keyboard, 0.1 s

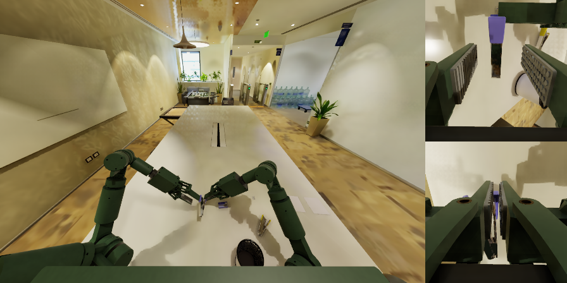R -24 566 374, -70 71 11, 70 71 -11, 6. L -89 528 337, 71 71 -6, 70 -71 -11, 46. Base. Camera 646, 0 52 85, 100 0 0

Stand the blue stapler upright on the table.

R> x6 L> d4 f3 x4
